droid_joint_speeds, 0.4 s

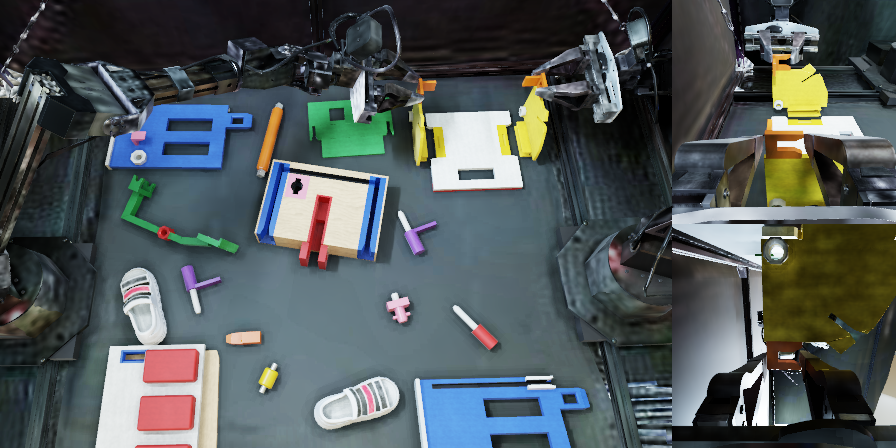R joints -110 28 35 73 99 -154, 313 -369 121, 1 100 0, -100 1 -1, 29. L joints 38 46 -18 78 -38 -64, 312 -155 116, -1 -96 -27, -100 1 0, 30. Camera -231 -17 837, 39 0 -92, -3 -100 -1

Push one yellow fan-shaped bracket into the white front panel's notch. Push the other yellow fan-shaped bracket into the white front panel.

[-0.01, -0.01, -0.01, -0.02, -0.02, -0.02, 1.00, -0.02, -0.02, 0.04, -0.05, 0.02, 0.04, 1.00]
